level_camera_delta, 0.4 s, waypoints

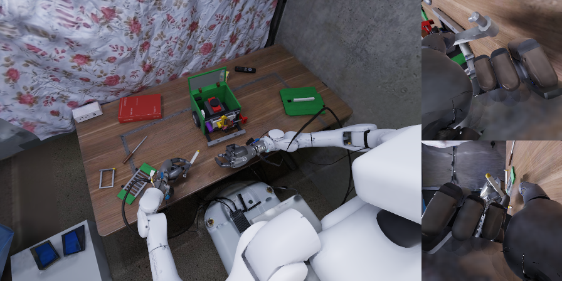R 32 882 434, -89 22 40, 45 56 69, 23, tips -61 -145 231, -61 -177 229, -25 -142 141, -5 -144 132, 11 -151 128. L -99 871 395, 89 36 28, -45 66 60, 9, tips -65 154 212, -66 175 216, -35 149 126, -22 154 116, -3 163 109. Camera 963, 0 86 51, 100 0 0

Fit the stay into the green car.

R501501502500501500502t500499500i500501500l500500500 L544498531509519486491t500500500i500500500
